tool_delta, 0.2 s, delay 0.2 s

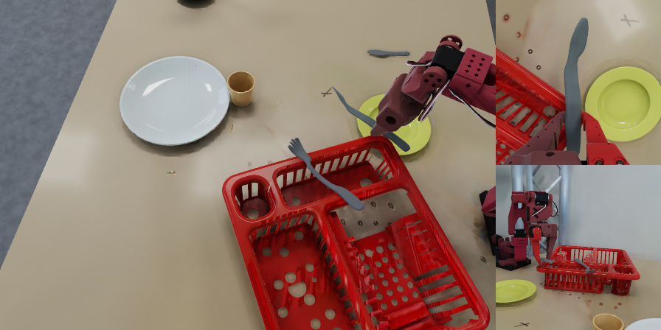R 199 475 313, -13 99 10, 58 -1 82, 15. Camera 568, 0 89 45, 100 0 0

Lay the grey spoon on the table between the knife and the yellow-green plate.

R508562516494508484485
